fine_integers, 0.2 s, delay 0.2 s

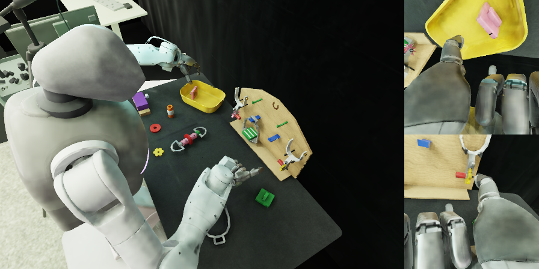R 520 -245 112, 99 -2 12, -11 -50 86, 66, tips -58 -58 202, -56 -137 201, -27 -79 96, -7 -82 91, 12 -87 82. L 574 371 134, 10 -17 -98, 82 57 -1, 72, tips -60 54 197, -60 140 197, -26 79 97, -7 82 92, 11 86 82. Camera 86 -554 926, 32 54 -78, 86 -51 0
51975,-24524,11173,14811,8295,16468,6629,-5802,-5845,20171,-5572,-13715,20125,-2708,-7866,9593,-668,-8185,9137,1240,-8700,8220,57353,37148,13442,13813,26266,-1554,7239,-5970,5421,19695,-6011,14009,19748,-2644,7862,9667,-700,8158,9183,1135,8607,8216

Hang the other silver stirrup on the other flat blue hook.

49201,-28875,10426,10704,11999,14875,6890,-5790,-5876,20172,-5569,-13708,20125,-2708,-7866,9593,-668,-8185,9138,1240,-8700,8220,57355,37149,13446,13825,26260,-1559,7511,-5959,5448,19698,-5996,13972,19751,-2640,7857,9675,-700,8157,9183,1132,8612,8212
